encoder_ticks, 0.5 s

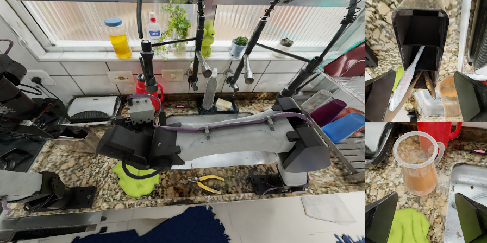R joints 85 125 105 -25 66 45, 194 105 183, 94 20 -28, 19 -98 -5, 86. L joints 16 82 72 -80 -2 -66, 219 432 163, 0 3 -100, 99 -14 -1, 87. Camera -83 0 561, 60 -7 -79, -7 -100 3
3012,3468,3240,1767,2804,2561,86,2225,2978,2868,1135,2027,1293,87

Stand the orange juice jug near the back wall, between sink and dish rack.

3000,3539,3348,1739,2805,2509,87,2225,2978,2868,1135,2027,1293,87
